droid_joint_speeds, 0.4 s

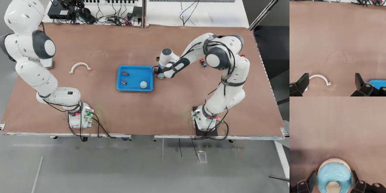R joints 28 23 14 -134 -17 157 58, 363 -168 13, 0 0 -100, 1 -100 0, 65. L joints 0 6 -3 -88 -2 103 -5, 630 499 436, 12 -4 -99, 6 -100 5, 84. Camera -313 -11 1170, 37 0 -93, 2 -100 1

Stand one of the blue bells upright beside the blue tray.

[0.00, 0.00, 0.00, 0.00, 0.00, 0.00, 0.00, 0.70, 0.00, 0.00, 0.00, 0.00, 0.00, 0.00, 0.00, 0.00]
